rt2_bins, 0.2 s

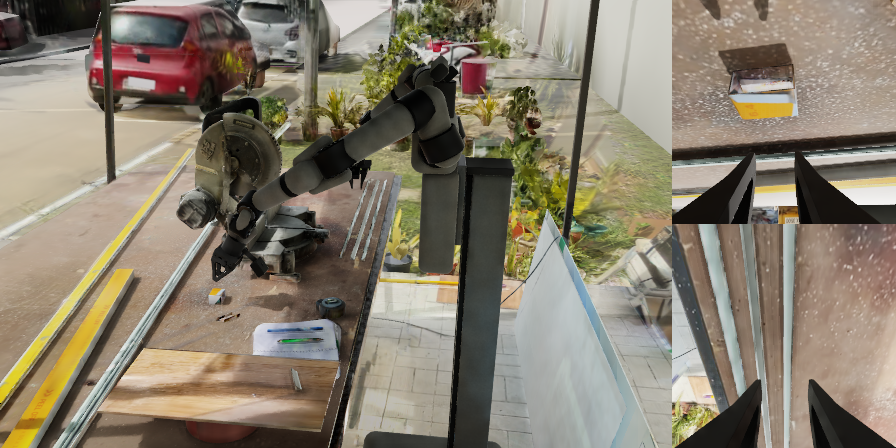R 271 -585 129, 0 -14 -99, 100 -1 1, 29. L 567 142 81, 48 -5 -88, 9 100 -1, 24. Camera 12 1789 853, 13 -93 -34, -99 -14 0

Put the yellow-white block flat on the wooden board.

0 128 128 128 128 128 128 170 130 126 128 128 125 127 182
